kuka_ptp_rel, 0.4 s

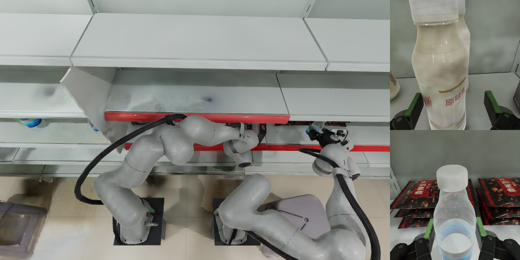R joints 41 -81 -99 -129 -4 167 -85, 433 -761 141, 97 3 -24, 3 -100 0, 57. L joints -44 47 -23 -96 119 105 -135, 537 -324 68, 99 -3 -15, -3 -100 0, 86. Camera -179 -33 1054, 53 -2 -84, 0 -100 2

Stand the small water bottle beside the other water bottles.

R: GRIP(17.7)
L: PTP_REL {A1 -0.53, A2 -3.14, A3 -1.25, A4 -4.78, A5 -3.44, A6 -0.54, A7 1.28}
